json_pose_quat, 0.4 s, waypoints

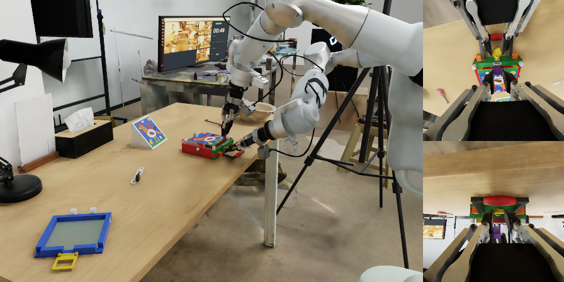R 568 -3 26, 85 -10 -52, 12 99 -1, 27. L 590 -8 83, 28 -3 -96, 12 99 0, 17. Camera 121 1120 484, 40 -86 -33, -91 -42 0
{"right": {"position": [0.568, -0.003, 0.026], "rotation": [0.489, 0.050, 0.870, -0.032], "gripper": 0.027}, "left": {"position": [0.590, -0.008, 0.083], "rotation": [0.141, 0.057, 0.988, -0.009], "gripper": 0.017}}

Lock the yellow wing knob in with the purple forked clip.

{"right": {"position": [0.570, -0.004, 0.025], "gripper": 0.017}, "left": {"rotation": [0.141, 0.058, 0.988, -0.007], "gripper": 0.004}}
